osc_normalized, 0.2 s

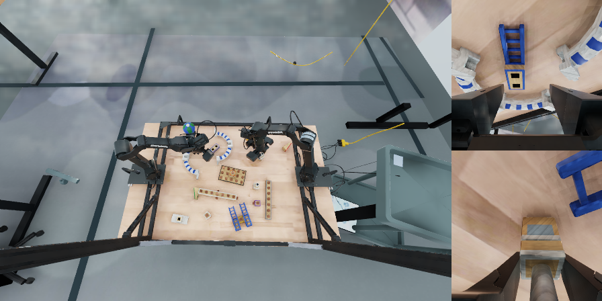R 130 -194 46, -25 -24 -94, 71 -71 0, 31. L 159 159 77, 37 -33 -87, 67 74 0, 54. Camera -290 22 1046, 41 1 -91, 2 -100 0

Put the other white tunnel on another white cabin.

[0.000, 0.000, 0.000, 0.001, 0.003, 0.004, 1.00, 0.000, 0.000, 0.000, 0.000, 0.000, 0.000, -0.36]
